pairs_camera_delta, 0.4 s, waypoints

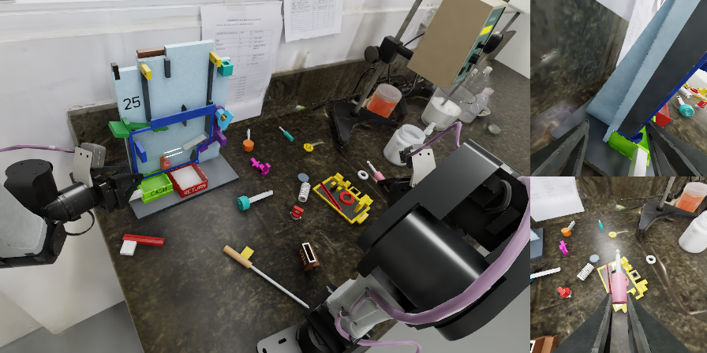R 257 17 639, -32 -26 91, 95 -6 31, 14. L -299 -4 649, 51 -42 75, 86 25 -44, 60. Camera 597, 20 -64 -74

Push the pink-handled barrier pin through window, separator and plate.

R: position x=-123 y=-59 z=-31 rotation rx=+2.9 ry=-3.8 rz=-2.2 grip=-14 | L: position x=+0 y=+0 z=+0 grip=-1
